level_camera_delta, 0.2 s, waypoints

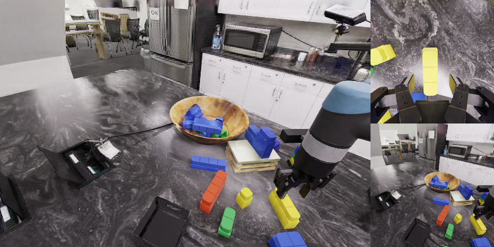R 306 416 287, 0 100 0, 100 0 8, 56. Camera 509, 2 57 82, 100 -4 0

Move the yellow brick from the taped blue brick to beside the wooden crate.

R497500498500500500499
